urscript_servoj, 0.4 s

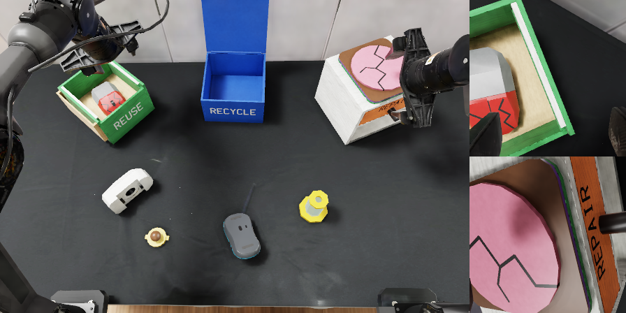R joints 0 94 -68 4 38 79, 414 -297 178, 50 7 -87, -86 -11 -50, 100. L joints -9 115 -98 9 54 -43, 498 261 178, 42 6 -90, 47 -87 16, 67. Camera -1 -5 718, 44 3 -90, 0 -100 -3
servoj([-0.0015, 1.6346, -1.1830, 0.0759, 0.6661, 1.3863]) # right
rq_move(0) # right
servoj([-0.1614, 2.0131, -1.7163, 0.1537, 0.9339, -0.7422]) # left
rq_move(84) # left

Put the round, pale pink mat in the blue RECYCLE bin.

servoj([-0.0022, 1.6366, -1.1870, 0.0715, 0.6614, 1.3836]) # right
servoj([-0.1445, 2.1026, -1.8086, 0.2637, 1.1063, -0.9260]) # left
rq_move(83) # left
